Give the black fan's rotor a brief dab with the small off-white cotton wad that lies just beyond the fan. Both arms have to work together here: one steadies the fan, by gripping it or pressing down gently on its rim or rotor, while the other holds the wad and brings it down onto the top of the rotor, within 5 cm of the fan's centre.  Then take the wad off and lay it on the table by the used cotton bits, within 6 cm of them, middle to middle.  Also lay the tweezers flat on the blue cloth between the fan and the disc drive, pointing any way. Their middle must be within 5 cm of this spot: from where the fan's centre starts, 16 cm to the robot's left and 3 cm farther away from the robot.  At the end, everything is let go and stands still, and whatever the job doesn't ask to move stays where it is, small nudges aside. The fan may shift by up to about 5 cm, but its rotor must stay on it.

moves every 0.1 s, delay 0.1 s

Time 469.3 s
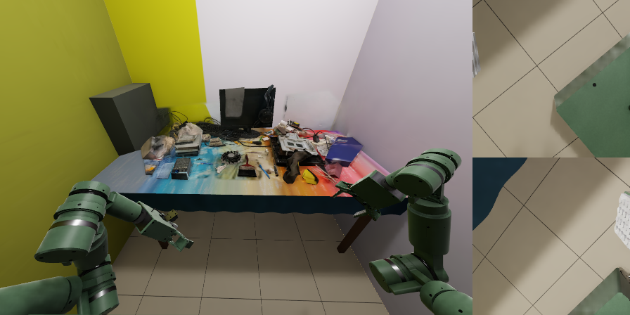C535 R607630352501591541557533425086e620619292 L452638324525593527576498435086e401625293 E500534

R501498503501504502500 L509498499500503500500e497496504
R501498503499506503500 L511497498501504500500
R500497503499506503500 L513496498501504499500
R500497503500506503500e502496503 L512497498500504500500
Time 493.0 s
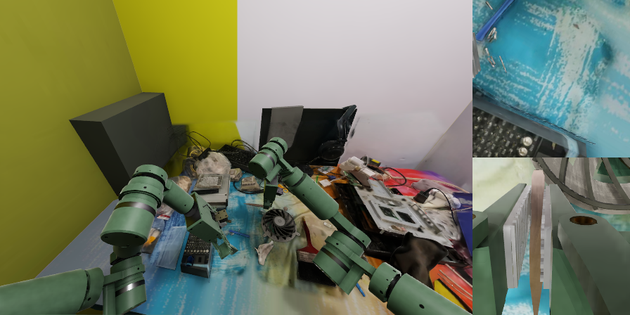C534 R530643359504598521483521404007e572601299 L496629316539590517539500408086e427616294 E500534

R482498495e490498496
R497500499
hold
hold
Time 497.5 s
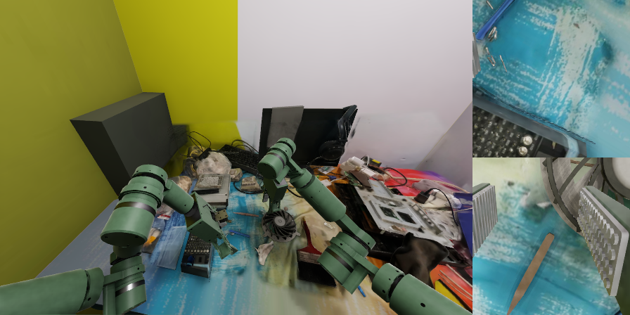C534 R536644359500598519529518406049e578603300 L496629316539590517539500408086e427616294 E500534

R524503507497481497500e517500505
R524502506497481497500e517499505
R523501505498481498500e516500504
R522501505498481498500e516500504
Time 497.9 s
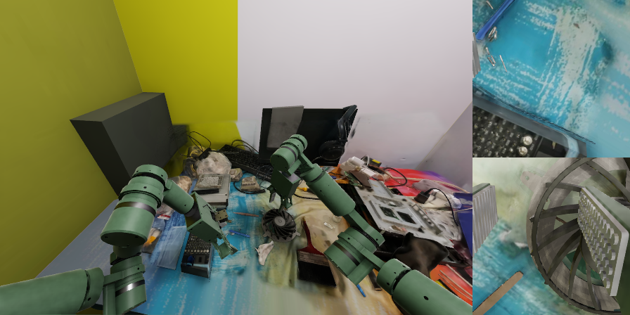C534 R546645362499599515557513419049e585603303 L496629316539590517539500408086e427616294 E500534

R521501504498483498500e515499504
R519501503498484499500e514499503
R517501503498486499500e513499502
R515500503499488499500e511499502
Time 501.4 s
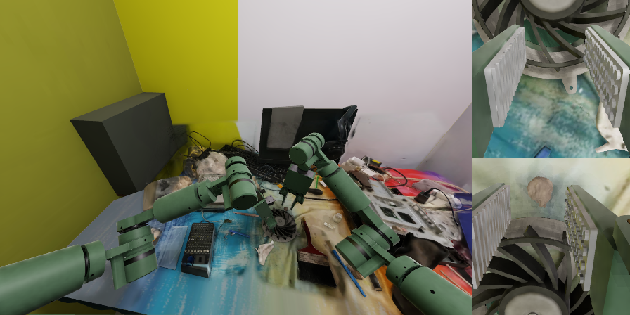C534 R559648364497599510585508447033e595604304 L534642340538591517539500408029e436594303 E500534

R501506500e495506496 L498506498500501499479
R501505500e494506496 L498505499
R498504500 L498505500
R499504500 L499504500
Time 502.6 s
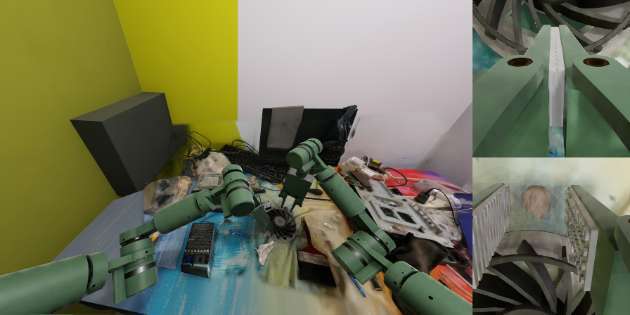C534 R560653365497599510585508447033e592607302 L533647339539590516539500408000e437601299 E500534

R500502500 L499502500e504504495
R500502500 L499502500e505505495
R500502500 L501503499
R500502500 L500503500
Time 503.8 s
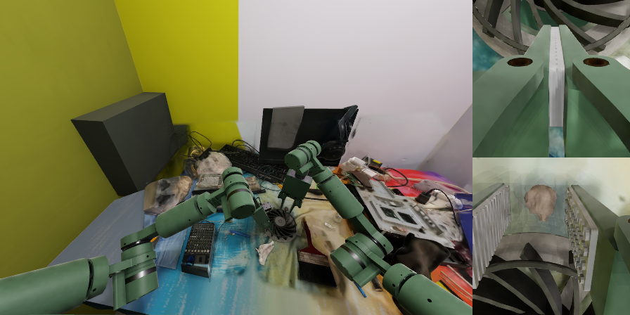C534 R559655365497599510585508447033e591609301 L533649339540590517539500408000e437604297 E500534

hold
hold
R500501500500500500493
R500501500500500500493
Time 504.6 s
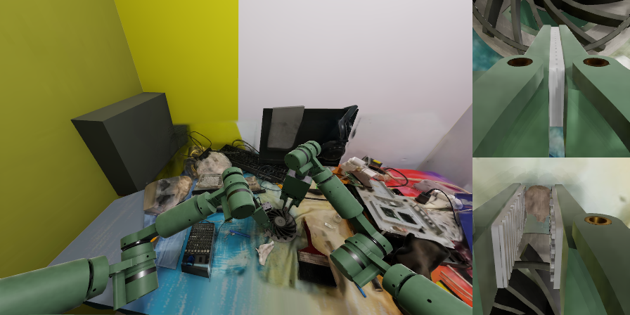C534 R559655365497599510585508447012e591609301 L533649339540590517539500408000e437604297 E500534

hold
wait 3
R500494499
R500488499
R500486500
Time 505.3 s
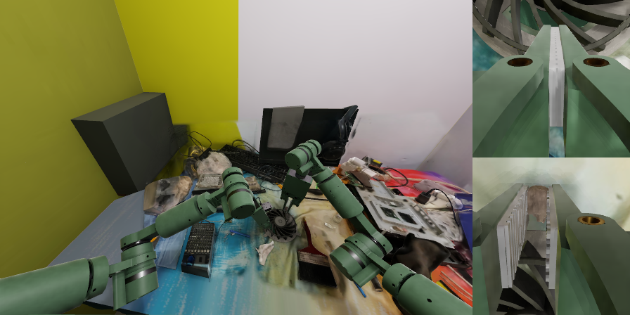C534 R559654364497599510585508447011e590608301 L533649339540590517539500408000e437604297 E500534

R500486500
R500486500
R500490500
R500490500
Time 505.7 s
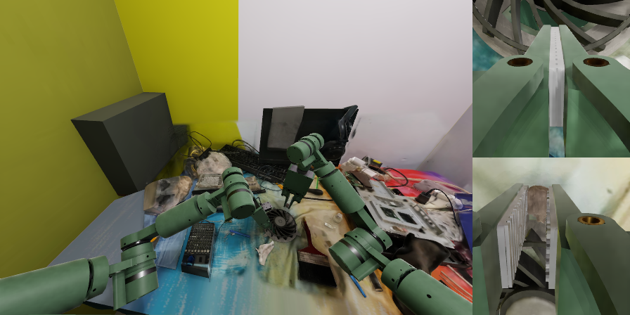C534 R560648364497599510585508447011e590605303 L533649339540590517539500408000e437604297 E500534

R500487500
R500486500e493494502
R500486499e492494502
R499491499
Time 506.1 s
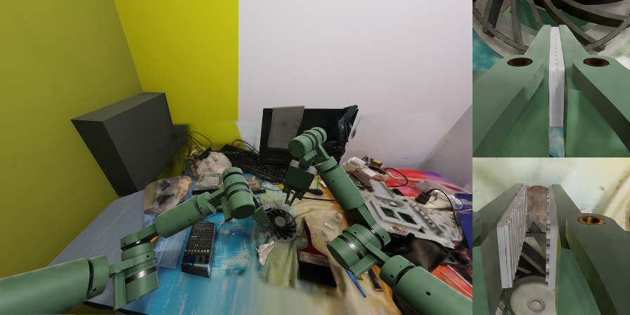C534 R560643364497599510585508447011e588603304 L533649339540590517539500408000e437604297 E500534

R500497501
hold
hold
hold
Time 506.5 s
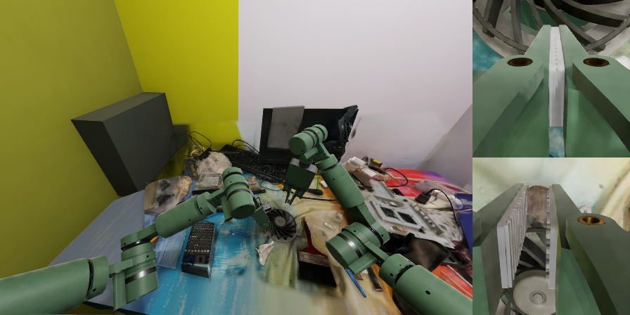C534 R560641364497599510585508447011e588602304 L533649339540590517539500408000e437604297 E500534

R498499498e500500500
R495499495499504500500e499500499
R491500490498508501500e498501499
R488500485498510501500e498502498
R486501482497512500500e497501498
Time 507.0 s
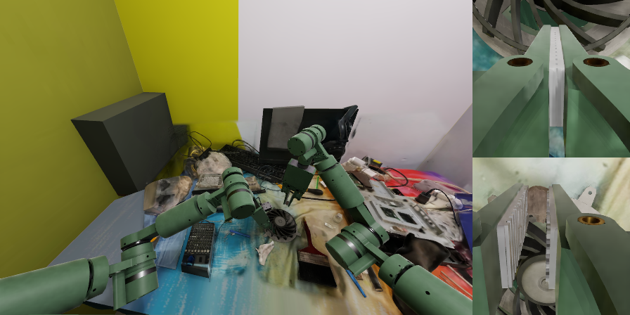C534 R557641361497600508580507440011e587602304 L533649339540590517539500408000e437604297 E500534

R485501480497513500500e496501499
R485501479497513500500e496501498
R487501479497512499500e496500499
R489501480497512499500e497500499
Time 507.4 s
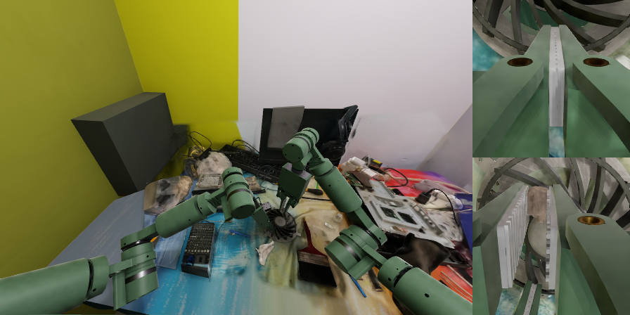C534 R551641353498600504568505426011e586602303 L533649339540590517539500408000e437604297 E500534

R491501483497510499500e497500499
R493501487498507499500e497500499
R496501492499505499500e499500499
R499500497e500500500
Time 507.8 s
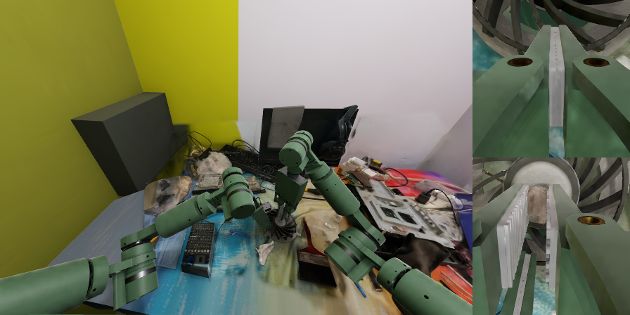C534 R547642345500600500555500416011e585603303 L533649339540590517539500408000e437604297 E500534

hold
hold
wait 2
R500507501e502504498
R500519501e504512494
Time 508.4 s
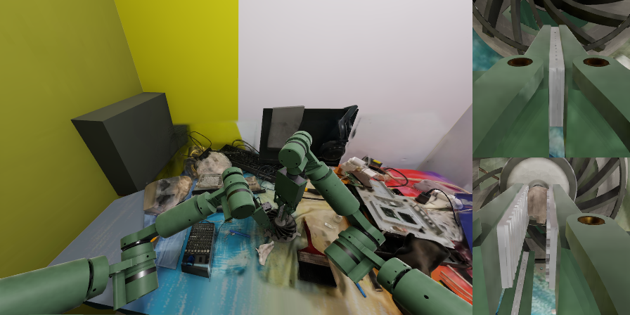C534 R546642345500600500554500416011e585603303 L533649339540590517539500408000e437604297 E500534

R501521499e504513494
R501510499e502507497
R500502500
hold
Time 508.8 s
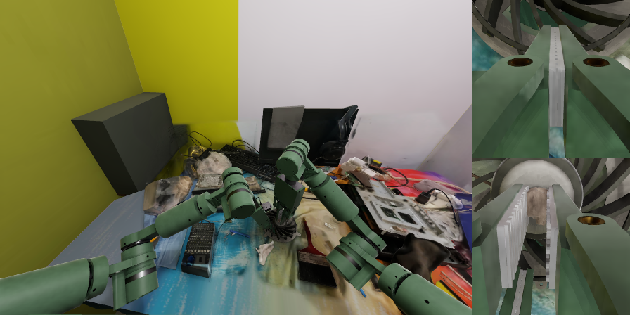C534 R547648345500600500554500416011e586606301 L533649339540590517539500408000e437604297 E500534

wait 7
R500494500
R500488500
R500486500
R500490500
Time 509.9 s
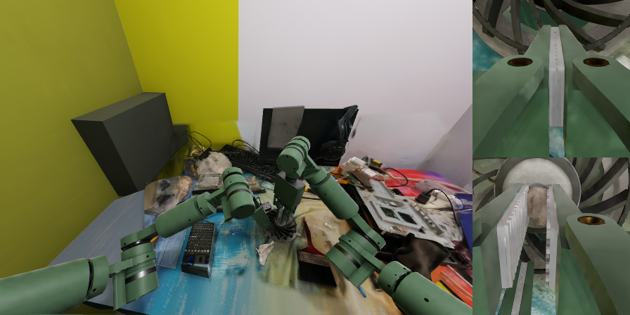C534 R547645344500600500554500416011e585605302 L533649339540590517539500408000e437603297 E500534

R500492500 L498495499500499501514
R500492500e492498499 L496489499500499501511
R500491501e491498499 L497487499500500500511
R499491500 L498487499
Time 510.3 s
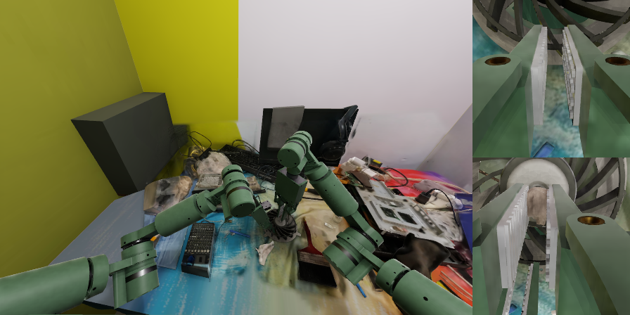C534 R547641345500600500554500416011e583603302 L532646339538591517540500408010e437602298 E500534

R499495500 L499492500
L496494499500500499540
L493493497500500500540
L493493497500500500539
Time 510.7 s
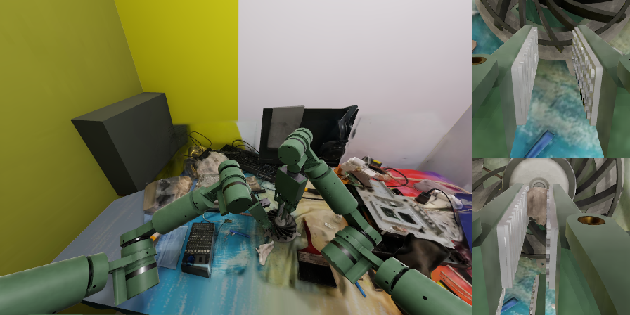C534 R546640344500600500554500416011e582602302 L530642338539591517539500408031e437602298 E500534

L494493497500500500520
Re494503497 L494495498500500500509
Re493503497 L495495498
L496495498
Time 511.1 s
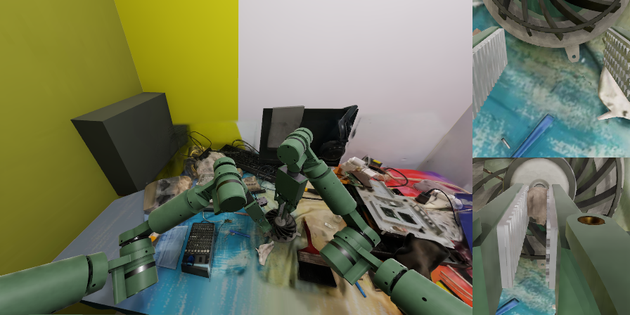C534 R546640345500600500554500416011e581602302 L527640337539591517539500408059e436602299 E500534

L496496498
L496496499
L497496499
L498498499
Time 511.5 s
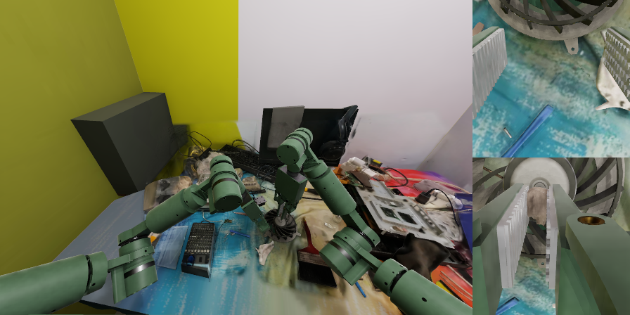C534 R546640345500600500554500416011e580602302 L526638336539591517539500408059e435602299 E500534

L498498499500500500527
L498498499500500500527
L498498499500500500519
L497498499500500500506
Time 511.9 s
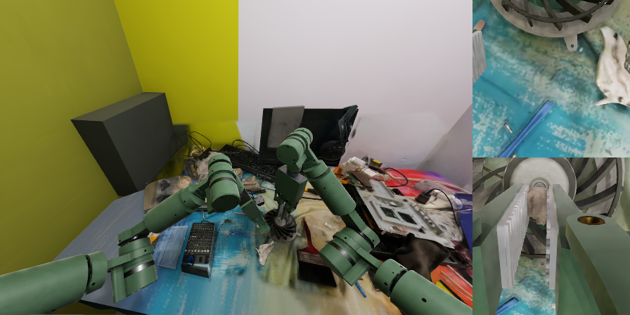C534 R546640345500600500554500416011e580602302 L525637336539591517539500408080e435602299 E500534

Re495502497 L498498499
Re495502497 L498498499
L498498500
L499498500
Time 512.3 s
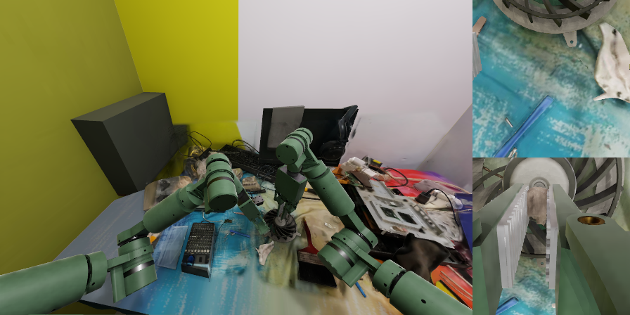C534 R546640344500600500554500416011e579603301 L524636335539591517539500408085e434602300 E500534

L499498499
L498498499
L498498499
hold
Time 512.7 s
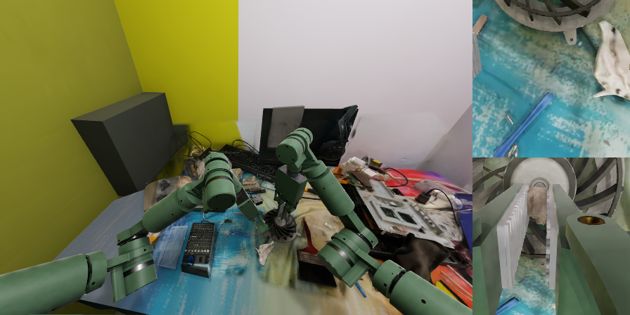C534 R546640345500600500554500416011e579603301 L523635335539591517539500408085e434602300 E500534

L499499500
L498498500
L498498499
L499499499
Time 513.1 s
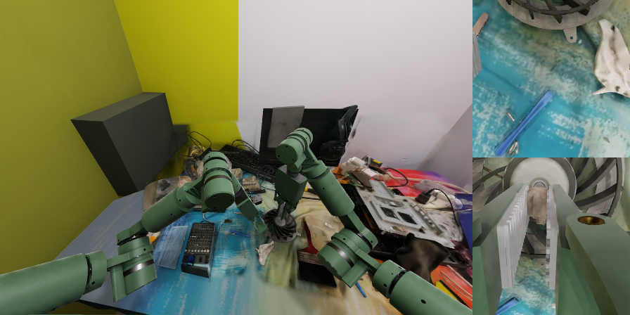C534 R546640345500600500554500416011e579603301 L522635335539591517539500408085e434602300 E500534

hold
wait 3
R502500502501499501500e504501501
R508499507502497502500e512501503
R517497512503496502500e523500506
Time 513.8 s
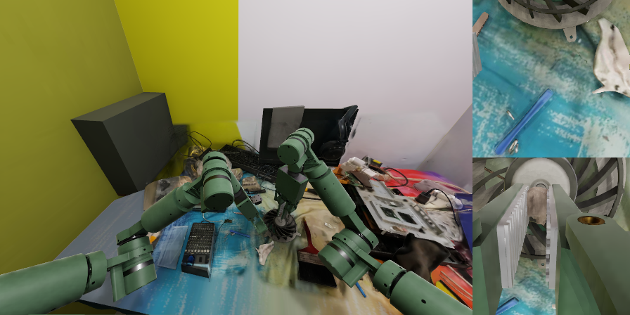C534 R547640345499600501555501417011e581603302 L522634335539591517539500408085e434602300 E500534

R524495516505494503500e535500508
R531494518506492504500e545500507
R538494516507490503500e554498505
R542494511507488502500e560497501
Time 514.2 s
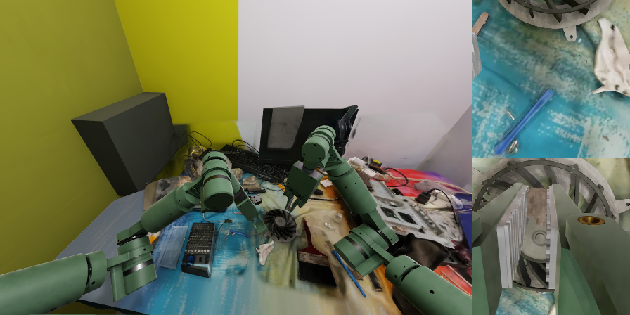C534 R558637352493599508565511424011e597603304 L522634335539591517539500408085e434602300 E500534

R546495504506486501500e565494496
R547497495505485499500e567492490
R548500485504485498500e568490483
R545503475502484498500e566489477
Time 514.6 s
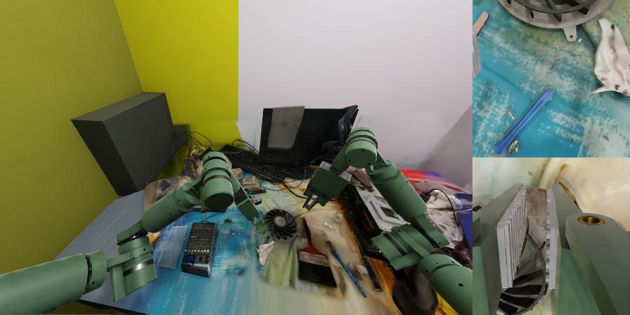C534 R577636351489598515580517443011e625601301 L522634335539591517539500408085e434602300 E500534

R544507466499484498500e563487471
R540510459497486498500e556486468
R535511454496487498500e550485466
R529511453495488499500e542486466
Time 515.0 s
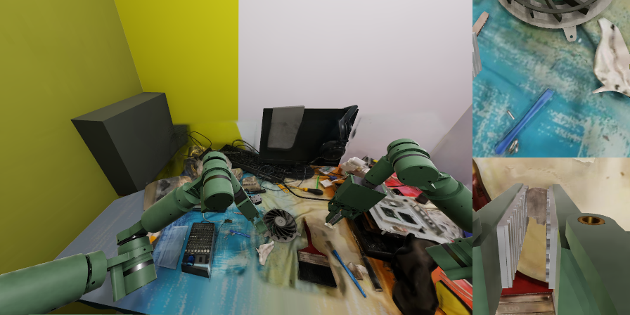C534 R594639335488599510592515464011e651595289 L522634335539591517539500408085e434602300 E500534

R524510456494491499500e533487469
R519508461494493499500e525489474
R512506470496495500500e518492479
R507503483498498500500e510495487
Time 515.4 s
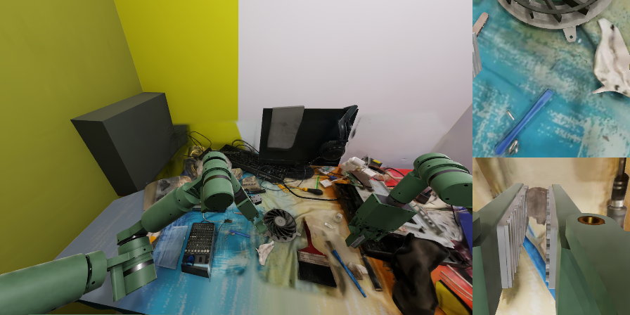C534 R602643316488599500596511476011e664590276 L522634335539591517539500408085e434602300 E500534

R503501494e504498495
hold
hold
hold
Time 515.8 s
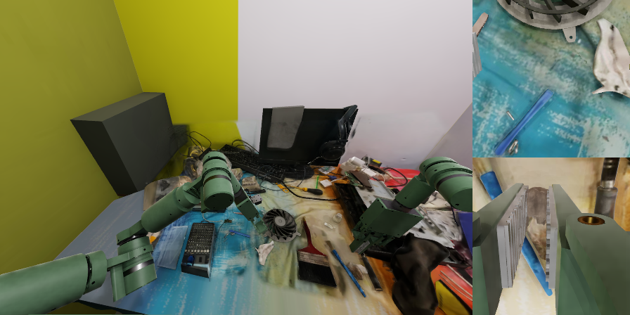C534 R604644313488599498597511477011e667589273 L522634335539591517539500408085e434602300 E500534

hold
R500511500e504497494
R500533497e511492484
R501537494e512492482
R503517495e505497492
R501503498
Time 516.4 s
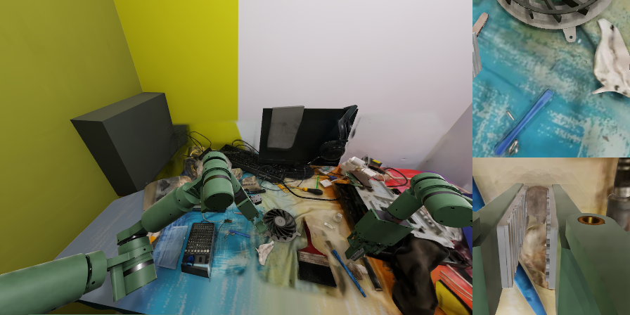C534 R603655312488599498597511477011e670587269 L522634335539591517539500408085e434602300 E500534

hold
hold
hold
R500500500500500500525
R500500500500500500525
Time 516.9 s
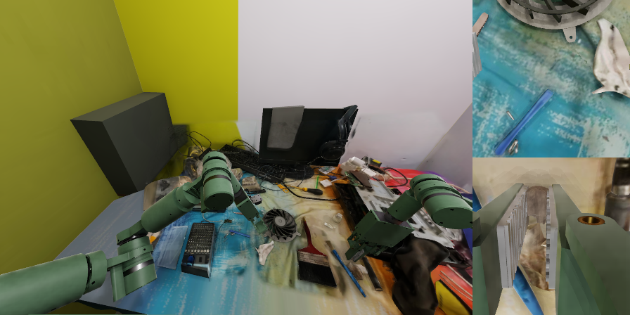C534 R603655312488599498597511477014e670587269 L522634335539591517539500408085e434602300 E500534

R500500500500500500519
R500500500500500500505
hold
hold
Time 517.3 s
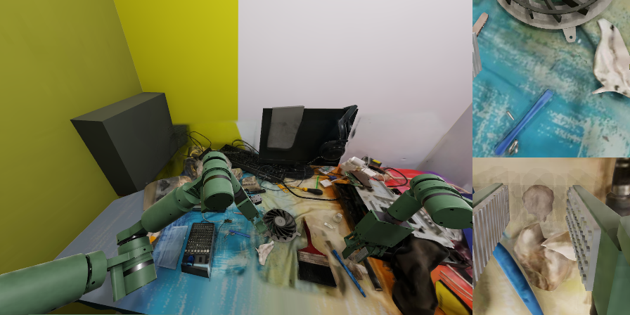C534 R603655312488599498597511477035e670587269 L522634335539591517539500408085e434602300 E500534

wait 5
R502489502500500502500e500501500
R505465503499501505500e500503500
R506449500499500507500e498504502
R503459498500499506500e499503502
R501483499500500503500e500501501
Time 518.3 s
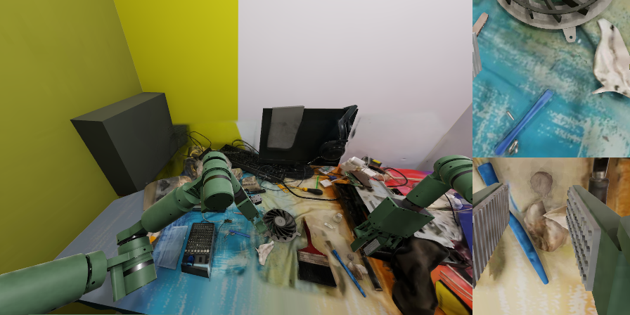C534 R606640312481598497596518477035e670588269 L522634335539591517539500408085e434602300 E500534

R500497500
hold
hold
hold
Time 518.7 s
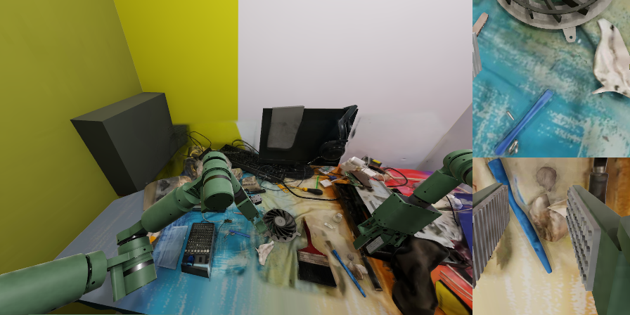C534 R606638312480598497595519477035e670588269 L522634335539591517539500408085e434602300 E500534

hold
hold
hold
hold
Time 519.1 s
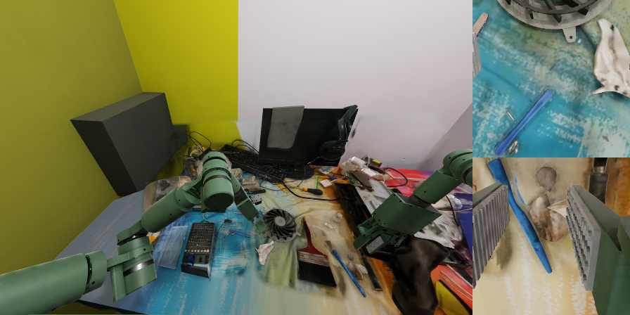C534 R606638312480598497595519477035e670588269 L522634335539591517539500408085e434602300 E500534

hold
hold
hold
hold
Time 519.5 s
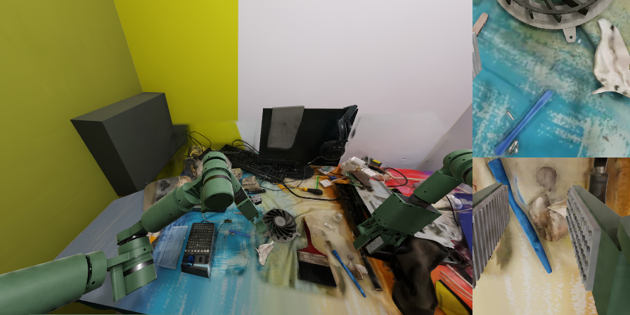C534 R606638312480598497595519477035e670588269 L522634335539591517539500408085e434602300 E500534

hold
hold
hold
hold
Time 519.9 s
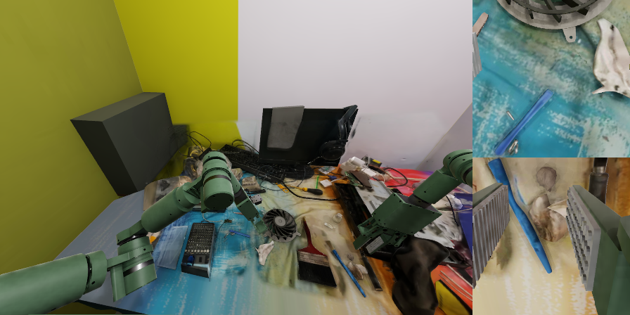C534 R606638312480598497595519477035e670588269 L522634335539591517539500408085e434602300 E500534

done
